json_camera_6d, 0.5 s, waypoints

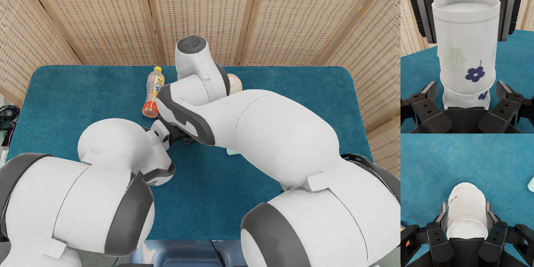R -19 -81 860, 1 39 92, 62 72 -31, 59. L -19 -51 937, 75 -44 50, 62 73 -29, 85. Camera 889, 0 -37 -93
{"right": {"position": [-0.019, -0.081, 0.860], "rotation": [0.785, -0.572, 0.236, 0.619, 0.723, -0.307], "gripper": 0.059}, "left": {"position": [-0.019, -0.051, 0.937], "rotation": [0.240, -0.523, -0.818, 0.621, 0.730, -0.285], "gripper": 0.085}}

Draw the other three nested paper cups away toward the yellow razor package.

{"right": {"position": [-0.015, -0.086, 0.861], "rotation": [0.780, -0.529, 0.334, 0.620, 0.724, -0.301], "gripper": 0.059}, "left": {"position": [-0.016, -0.056, 0.935], "rotation": [0.235, -0.521, -0.821, 0.619, 0.731, -0.286], "gripper": 0.085}}
